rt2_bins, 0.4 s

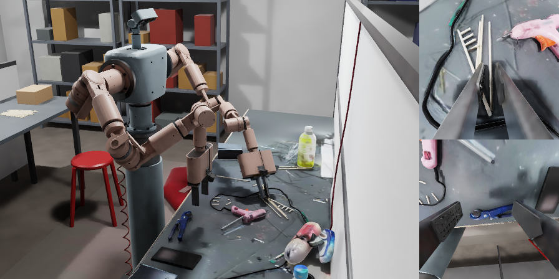R 432 -362 125, 0 0 -100, -1 -100 0, 81. L 612 -93 32, 41 -49 -77, -76 -65 0, 15. Camera 950 -1675 861, -32 88 -34, 94 34 0

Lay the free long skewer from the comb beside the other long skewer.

0 128 128 128 128 128 128 0 127 126 128 128 128 130 212
